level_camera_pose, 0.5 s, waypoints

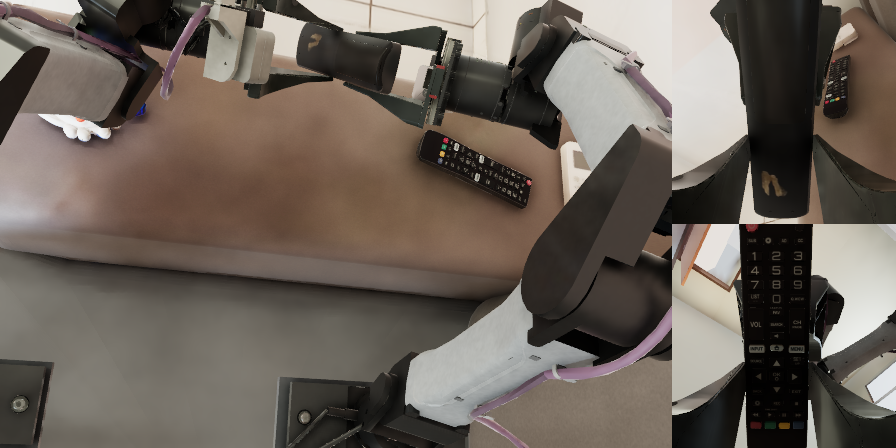R 169 499 318, -92 27 27, -7 57 -82, 45. L 136 515 331, 99 -8 -13, -6 58 -81, 45. Camera 868, 26 92 28, 96 -27 0
R542625329408527527493557418045 L534629333599492487494558419045

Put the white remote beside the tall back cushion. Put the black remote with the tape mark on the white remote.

R543625330407527526494557418000 L534628333599492487494558419075
